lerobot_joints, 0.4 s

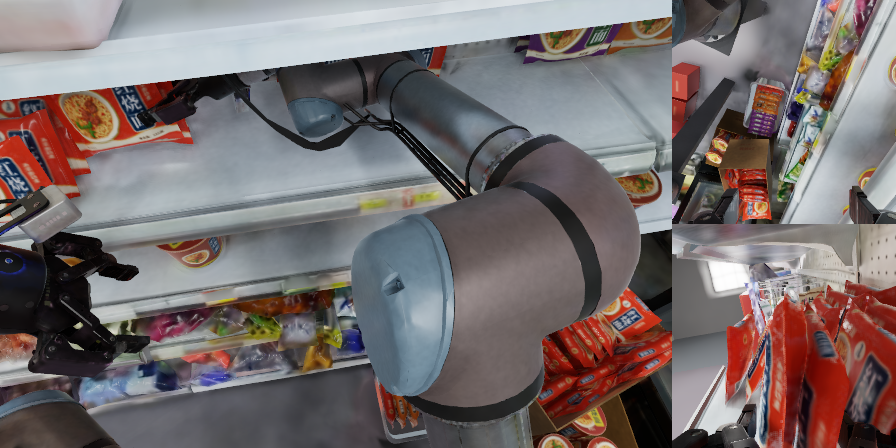R joints 114 -49 64 -132 -22 130, 563 365 97, -23 91 -34, 97 18 -17, 62. L joints 59 -147 126 -95 -105 30, 215 255 102, 22 -44 -87, 89 45 0, 87. Camera 73 1 511, 54 7 -84, 6 -100 -4
{"right_j1.pos": 114.2, "right_j2.pos": -49.1, "right_j3.pos": 64.5, "right_j4.pos": -132.4, "right_j5.pos": -22.4, "right_j6.pos": 130.0, "right_grip.pos": 71, "left_j1.pos": 59.3, "left_j2.pos": -147.0, "left_j3.pos": 126.5, "left_j4.pos": -94.8, "left_j5.pos": -105.0, "left_j6.pos": 30.0, "left_grip.pos": 100}

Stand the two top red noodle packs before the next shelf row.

{"right_j1.pos": 114.2, "right_j2.pos": -48.9, "right_j3.pos": 65.0, "right_j4.pos": -133.1, "right_j5.pos": -22.4, "right_j6.pos": 130.0, "right_grip.pos": 28, "left_j1.pos": 59.3, "left_j2.pos": -147.0, "left_j3.pos": 126.5, "left_j4.pos": -94.8, "left_j5.pos": -105.0, "left_j6.pos": 30.0, "left_grip.pos": 100}
